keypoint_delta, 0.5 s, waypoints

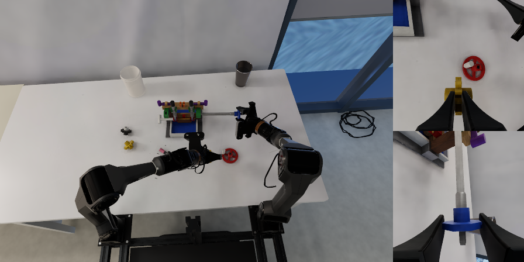R 168 843 557, -49 42 76, 1 -87 49, 46. L 22 858 366, 39 83 41, 92 -35 -18, 9. Camera 979, -2 87 49, 100 3 0

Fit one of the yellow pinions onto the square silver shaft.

R500500500500460522499540478 L480480597397481578410460568
